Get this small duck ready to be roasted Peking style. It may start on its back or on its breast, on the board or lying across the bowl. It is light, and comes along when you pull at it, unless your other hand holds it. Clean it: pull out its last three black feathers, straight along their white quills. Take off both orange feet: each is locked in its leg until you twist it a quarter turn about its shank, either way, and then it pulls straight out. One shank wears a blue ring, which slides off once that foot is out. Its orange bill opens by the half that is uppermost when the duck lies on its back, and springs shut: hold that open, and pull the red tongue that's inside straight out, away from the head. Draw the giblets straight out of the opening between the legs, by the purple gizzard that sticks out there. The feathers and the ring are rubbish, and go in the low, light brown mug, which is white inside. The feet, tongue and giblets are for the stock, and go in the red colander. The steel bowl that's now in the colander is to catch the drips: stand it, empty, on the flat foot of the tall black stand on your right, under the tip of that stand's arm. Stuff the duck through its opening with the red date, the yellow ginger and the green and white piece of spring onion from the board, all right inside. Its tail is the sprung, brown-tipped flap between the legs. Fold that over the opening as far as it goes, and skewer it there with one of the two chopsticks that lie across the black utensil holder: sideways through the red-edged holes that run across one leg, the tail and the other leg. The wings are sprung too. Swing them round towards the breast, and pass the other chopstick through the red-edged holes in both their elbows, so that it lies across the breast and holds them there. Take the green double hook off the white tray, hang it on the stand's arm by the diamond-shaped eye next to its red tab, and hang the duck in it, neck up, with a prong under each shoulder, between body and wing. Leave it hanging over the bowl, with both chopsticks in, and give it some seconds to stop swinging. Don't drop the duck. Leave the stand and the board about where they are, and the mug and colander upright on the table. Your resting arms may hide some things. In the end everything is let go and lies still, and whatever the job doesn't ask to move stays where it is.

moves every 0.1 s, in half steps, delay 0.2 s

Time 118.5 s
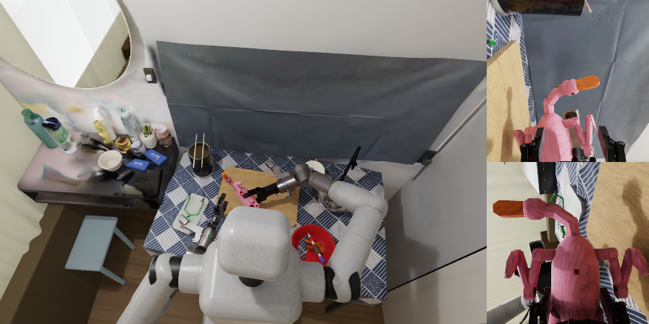C556 R507784390414544475543590508063e604716350 L476777394531493595501400492069e410760266

R553508515544474465490 L420492562521478547500
R552508521544474465490 L430492559515480548500
R551512533545476465490e498444500 L443490553507486548460
R548512542545478465490e496446501 L450488548503490548460
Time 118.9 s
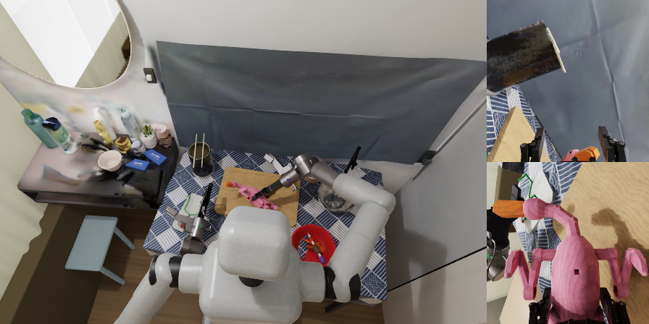C556 R520787394436574480560564547063e605705349 L459774407519487597540411480064e408762273

R548514554547480465490 L464486542497494551462e472492530
R546516564550482467490 L475488536489496552481e472488530
R544520568548484467490 L488482528481496553492
R540520567546486469490 L497480525477498554500
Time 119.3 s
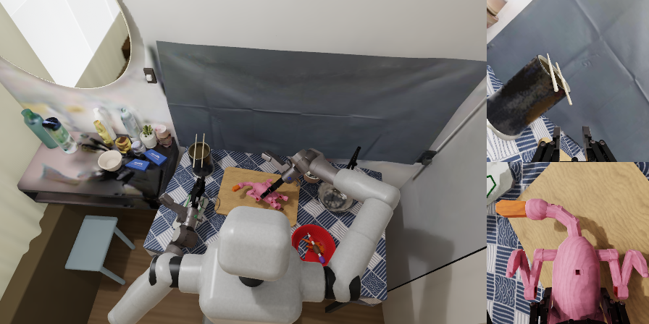C556 R529791404457590499564532570061e604699350 L453772415518497598567428485021e403761280

R527526549533488477490 L505476521475500552500
R516532530520492485490 L509476519473502552500
R506534513511496492490 L511472521473502554500
R502534502e500526502 L509472523473500554500
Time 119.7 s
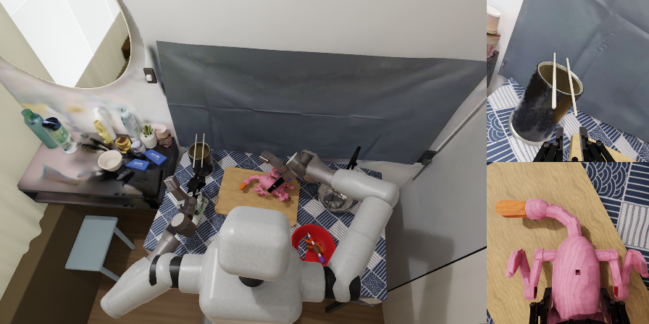C556 R536796415472594519561502579061e603698350 L452770419513523596591458498020e398759291

R500520500e502520502 L511472521477500548500
R498506502 L511472521481502539500
R499496506500500502514 L510482515488502526500
R501496504500500502510 L506488511492500517500e533520536
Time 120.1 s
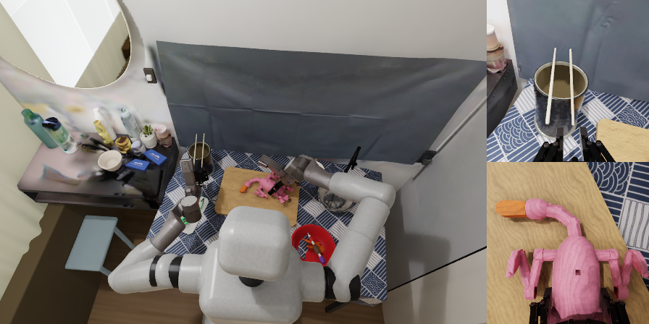C556 R536801415473594520561500580061e603701351 L453767422501544590600492502020e400761307

R501496504502500500508 L503500506495500509500e524516515
hold
L496504501
L498504500
